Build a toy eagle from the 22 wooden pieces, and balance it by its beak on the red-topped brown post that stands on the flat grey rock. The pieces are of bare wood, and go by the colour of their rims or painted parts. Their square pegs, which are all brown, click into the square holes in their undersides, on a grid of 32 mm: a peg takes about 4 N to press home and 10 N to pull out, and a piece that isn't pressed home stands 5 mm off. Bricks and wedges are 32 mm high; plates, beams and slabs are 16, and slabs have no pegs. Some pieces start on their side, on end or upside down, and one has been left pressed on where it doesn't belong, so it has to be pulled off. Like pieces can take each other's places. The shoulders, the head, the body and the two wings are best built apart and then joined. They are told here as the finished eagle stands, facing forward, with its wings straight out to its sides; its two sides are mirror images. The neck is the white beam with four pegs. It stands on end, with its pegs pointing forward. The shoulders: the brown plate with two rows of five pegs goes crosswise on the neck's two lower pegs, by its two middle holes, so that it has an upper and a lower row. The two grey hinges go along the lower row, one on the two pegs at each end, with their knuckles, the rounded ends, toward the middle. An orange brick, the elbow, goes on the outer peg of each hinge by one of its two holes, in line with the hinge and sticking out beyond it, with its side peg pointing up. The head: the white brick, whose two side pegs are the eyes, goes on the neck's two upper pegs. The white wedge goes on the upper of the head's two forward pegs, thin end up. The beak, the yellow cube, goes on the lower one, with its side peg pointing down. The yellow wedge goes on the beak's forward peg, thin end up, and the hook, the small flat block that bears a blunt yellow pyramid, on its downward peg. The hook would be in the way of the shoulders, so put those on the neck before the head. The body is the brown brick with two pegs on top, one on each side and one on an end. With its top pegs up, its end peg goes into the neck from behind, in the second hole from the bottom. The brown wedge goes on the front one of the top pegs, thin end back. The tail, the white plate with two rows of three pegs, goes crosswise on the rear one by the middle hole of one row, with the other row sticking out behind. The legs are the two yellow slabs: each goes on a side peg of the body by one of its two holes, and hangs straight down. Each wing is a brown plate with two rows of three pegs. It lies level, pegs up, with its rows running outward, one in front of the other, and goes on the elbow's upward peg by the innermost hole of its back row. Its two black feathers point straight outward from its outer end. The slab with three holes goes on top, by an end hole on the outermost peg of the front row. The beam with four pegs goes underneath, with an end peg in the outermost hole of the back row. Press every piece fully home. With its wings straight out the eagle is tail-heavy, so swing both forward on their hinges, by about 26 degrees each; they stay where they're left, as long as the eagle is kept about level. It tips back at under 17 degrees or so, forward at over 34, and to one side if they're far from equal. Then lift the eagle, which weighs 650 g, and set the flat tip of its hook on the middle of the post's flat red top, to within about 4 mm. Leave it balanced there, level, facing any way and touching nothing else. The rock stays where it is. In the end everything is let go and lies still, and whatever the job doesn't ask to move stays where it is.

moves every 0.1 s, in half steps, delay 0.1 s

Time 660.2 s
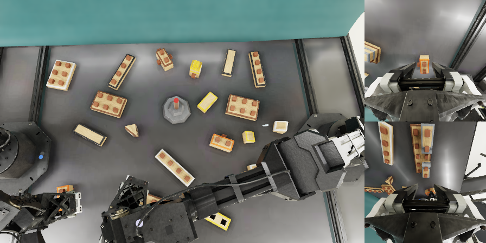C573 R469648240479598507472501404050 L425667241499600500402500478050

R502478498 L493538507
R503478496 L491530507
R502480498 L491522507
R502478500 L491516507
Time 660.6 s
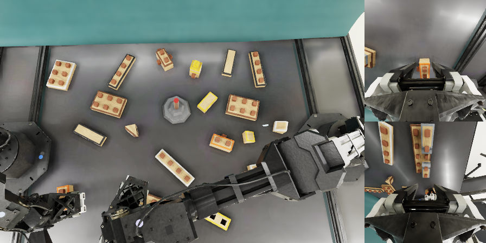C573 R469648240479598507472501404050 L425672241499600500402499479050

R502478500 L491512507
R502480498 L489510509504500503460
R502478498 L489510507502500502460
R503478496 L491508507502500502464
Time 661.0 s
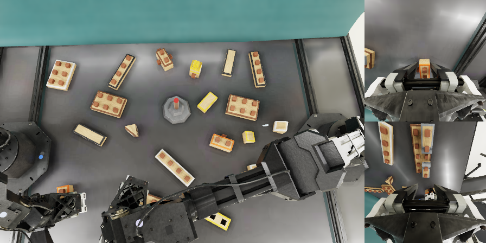C573 R469648240479598507472501404050 L425673241499600501402500479033

R502478500 L491508509501500504470
R502478498 L489508507502500502470
R502478498 L491508507502500502470
R503478496 L489510507
R503478496 L491510507
R502478498 L489508507
R503480494 L491508507
R502478500 L491510509
R502478498 L489510507
R502476498 L491508507
R502476498 L489510509
R502478498 L489510509
R503478496 L491508505
R503478496 L491508507
R501476496 L491510507
R502478498 L491508507
R502478500 L489508507
R502478498 L489510507
R502476498 L489510507
R502478498 L489510509
R503478496 L489508507
R502478498 L491508507
R503478496 L489510507
R500476500 L489508507
R502478498 L491508507
R503480496 L491508507
R502478500 L489510507
R503476496 L489510507
R514460502 L491508507
R528442504 L489510509
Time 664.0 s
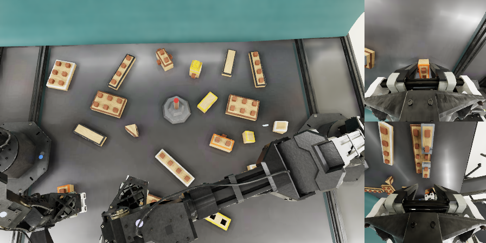C573 R469648240480598507472501404050 L425673241499600500402500479031

R553412509 L491508507
R569384513499500508500 L489508507
R584384520499500508500 L491510507
R594394523497500508500 L491508505
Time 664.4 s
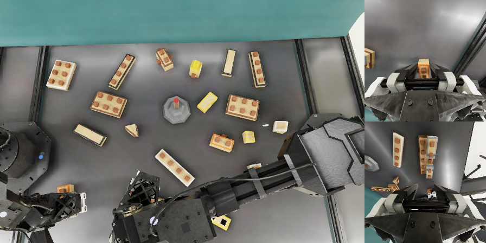C573 R478639243480598508471502404050 L425673241499600500402500479031

R603414528497500506500 L499482504502494502490
R609426533 L510456501504488501490
R614442536 L550426489503462492490
R618456538 L588412476502440486490
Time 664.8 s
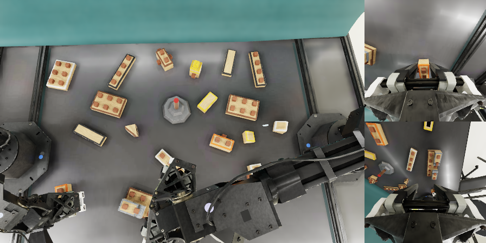C573 R494628248479598507471501404050 L426669241499600502404500472031

R624474539 L610414475500426482490
R628486542 L616422479501424480490
R629498544 L615428485501422480490
R629504544 L614428489499424478490
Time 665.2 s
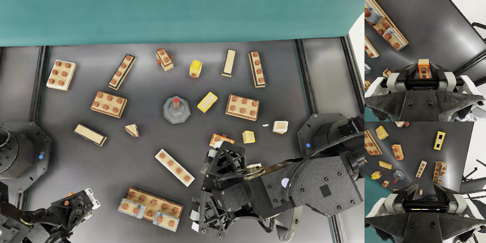C573 R515624255478597507471500404050 L444655237508600505427510433031

R631518546 L608436495499428478490
R633530548 L599444497497432479490
R627540546 L574484506498452486490
R619548545 L551518513497472490490
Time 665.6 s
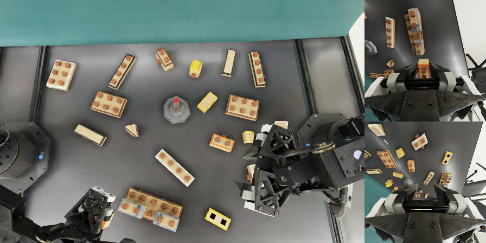C573 R538627263477597506471499404050 L461645236517598510464516408031

R593552531 L528536514499488494490
R566552521 L518538513499496494490
R538552505 L506538515
R521550497 L502534512
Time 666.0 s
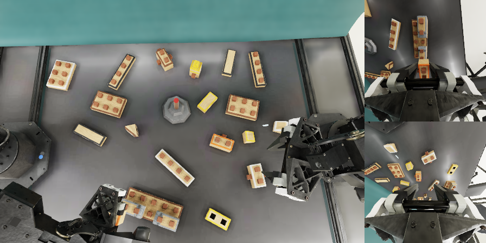C573 R552635268476597506471499404050 L467650237520597510472516405031

R511542491 L500524512
R509536491 L501518510
R507530495 L501510508
R506524497 L497508508
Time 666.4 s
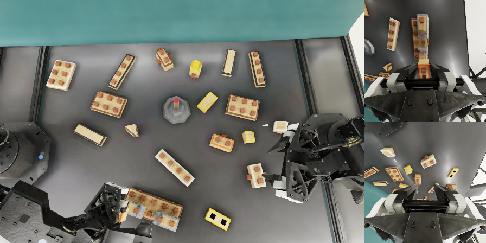C573 R554640267476597506471498404050 L467653238521597510472516405031

R506518499 L497508508
R508514499 L497506506
R506512501 L497504506
R504510503 L497506506
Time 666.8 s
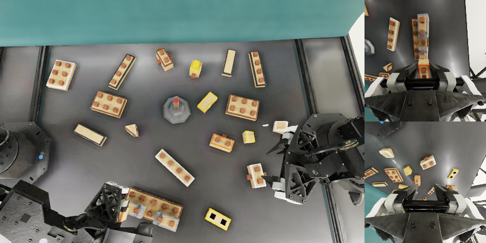C573 R554642266476597506471498404050 L467654238521597510472516405031

R506510503 L499504506
R504508501 L497506506
R506510503 L497504506
R506508503 L497504506
R504508503 L497504504
R504508503 L497504504
R506510503 L497504506
R504508503 L497504506
R504508501 L497504506
R506510501 L497504506
R506508503 L497504506
R504508503 L499502504
R506508503 L497504504
R504508503 L497504506
R504508503 L495504505
R504508501 L499502504
R504506503 L497504504
R506508503 L497504504
R506508501 L497504504
R504508501 L497504506
R504510503 L497504506
R504508501 L497508510
R506508503 L492514515504500503490
R504510503 L494514517
R504510501 L496514514
R506508501 L498514512
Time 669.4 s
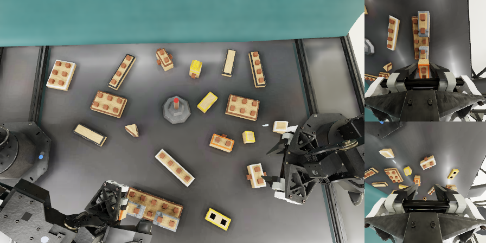C573 R554642266476597506471498404050 L467655240520597511472517405031

R506508503 L499514508
R504506503 L497516508
R506510501 L495514505
R504508503 L495514507
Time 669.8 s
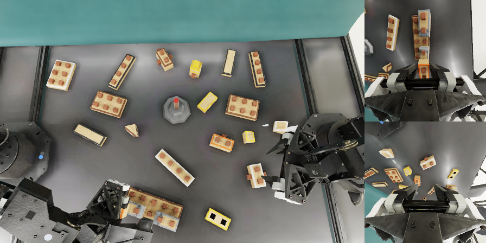C573 R554642266476597506471498404050 L467657240520597511472517405031

R504510503 L497512506
R504508503 L499510506
R506508501 L497510506
R504508501 L497508508
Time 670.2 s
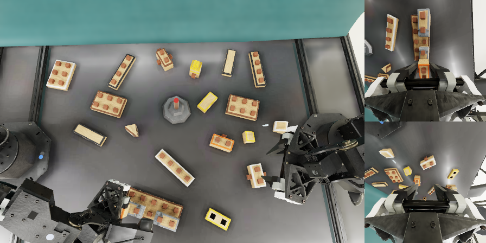C573 R554642266476597506471498404050 L467658240520597511472517406031

R506508501 L495510505
R504506501 L495512507
R504508503 L497510508
R506508503 L500500500
R504508503 L500500500500500500490
R504510501 L498500500
R504510501 L498498500
R504508501 L498496500
R504506503 L500494500
R506508501 L500492498
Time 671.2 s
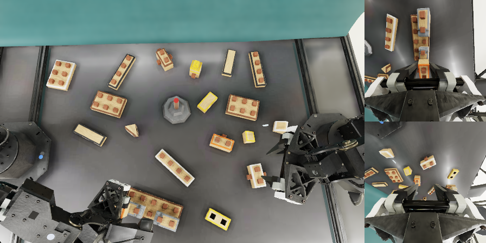C573 R554642266476597506471498404050 L466658240519597512472517406031

R506510503 L503492496
R506508501 L503492496
R504508503 L504494499
R506510503 L505496507
R504508501 L506500515499500496490
R504508503 L508502517
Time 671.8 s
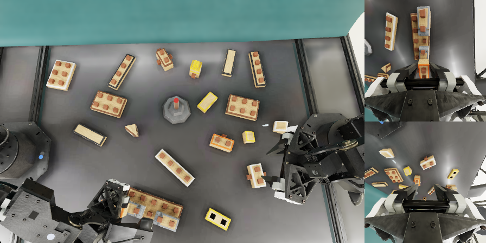C573 R554642266476597506471498404050 L467658241520597511472517405031

R504510503 L505502521
R506510503 L502506516
R504508503 L500506512
R504508503 L505502509
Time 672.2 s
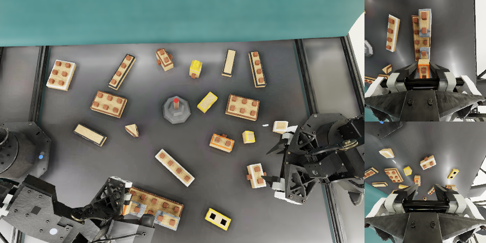C573 R554642266476597506471498404050 L468658242521597511472516405031

R504508501 L505508505
R506510501 L507506505
R506508503 L508506501
R504506501 L508502503
R506510503 L508500503500498502490
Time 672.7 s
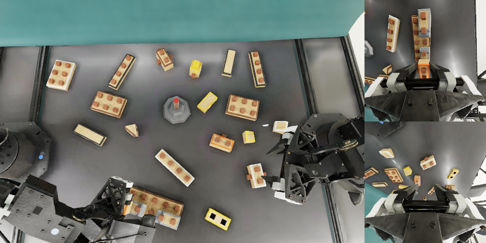C573 R554642266476597506471498404050 L468659242521597511472517406031

R506510503 L509500505497500506490
R504508503 L509498505495500509490
R504508503 L507498507492498513490
R506508503 L507500505490500515490
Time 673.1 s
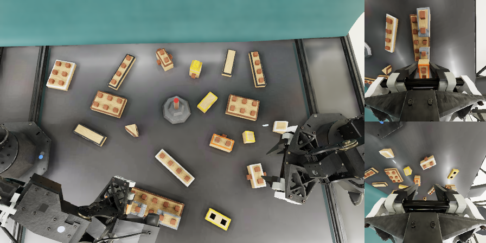C573 R554642266476597506471498404050 L468659242516598509470514405031

R504508503 L509502505490498515490
R504508501 L509508505490498515490
R504508501 L507506505492498513490
R504508503 L508504503492498513490
